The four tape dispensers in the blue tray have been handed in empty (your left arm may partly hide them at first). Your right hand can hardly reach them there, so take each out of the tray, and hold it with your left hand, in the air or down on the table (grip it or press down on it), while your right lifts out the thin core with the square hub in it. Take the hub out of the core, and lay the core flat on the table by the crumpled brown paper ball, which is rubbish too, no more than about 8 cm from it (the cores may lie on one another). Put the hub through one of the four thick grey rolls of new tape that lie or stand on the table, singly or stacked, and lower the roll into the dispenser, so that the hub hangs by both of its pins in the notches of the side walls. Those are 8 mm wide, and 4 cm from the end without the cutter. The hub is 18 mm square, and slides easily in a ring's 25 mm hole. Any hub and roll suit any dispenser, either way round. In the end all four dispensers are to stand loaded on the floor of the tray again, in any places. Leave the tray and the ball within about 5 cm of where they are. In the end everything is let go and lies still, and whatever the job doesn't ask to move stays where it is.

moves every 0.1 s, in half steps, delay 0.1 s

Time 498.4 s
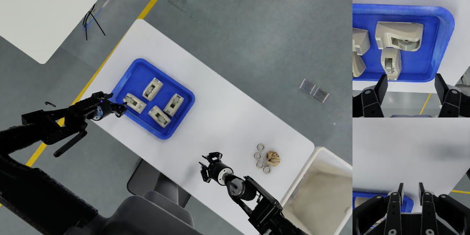C588 R534723205460590518544502590029e589623163 L438711276525589539584500446071e389607230

L489480487
L492488493
L493492496
L496494500
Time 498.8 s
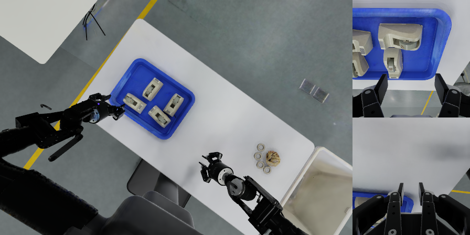C588 R534723205460590518544502590029e589623163 L437708274525588540583501445071e388603229

L497498501
hold
hold
hold
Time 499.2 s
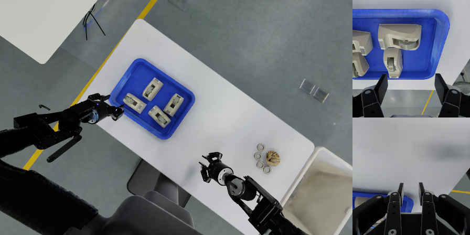C588 R534723205460590518544502590029e589623163 L437707274525588540583501444071e388602228

hold
hold
hold
hold
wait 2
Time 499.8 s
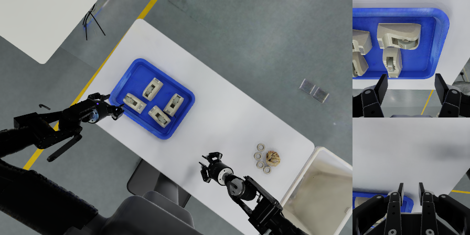C588 R534723205460590518544502590029e589623163 L437707275525588540583502444071e388602229

hold
hold
hold
hold
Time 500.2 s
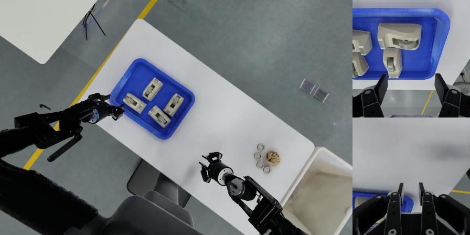C588 R534723205460590518544502590029e589623163 L437707274525588540583501445071e388603229

hold
hold
hold
hold
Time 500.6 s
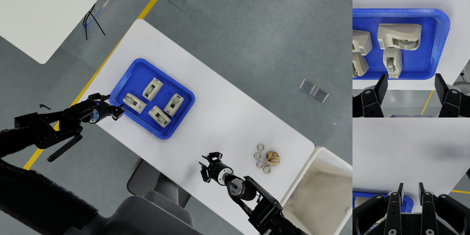C588 R534723205460590518544502590029e589623163 L437708274525588540583501445071e388603229

hold
hold
hold
hold
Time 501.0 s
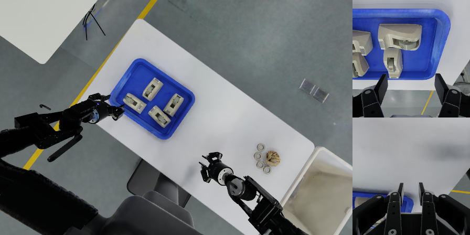C588 R534723205460590518544502590029e589623163 L437708274525588540583501445071e388603229

done
